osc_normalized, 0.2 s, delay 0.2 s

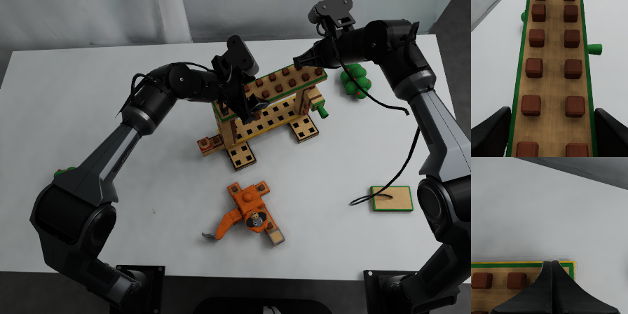R 474 -114 263, 49 40 -78, 41 -89 -19, 0. L 399 10 244, 31 -65 -70, -90 -43 0, 63. Camera -2 -2 869, 37 8 -93, 2 -100 -8

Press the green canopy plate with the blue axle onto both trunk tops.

[0.000, -0.004, 0.023, 0.000, 0.000, 0.000, 1.00, 0.002, 0.000, -0.016, 0.012, 0.012, 0.001, 0.56]
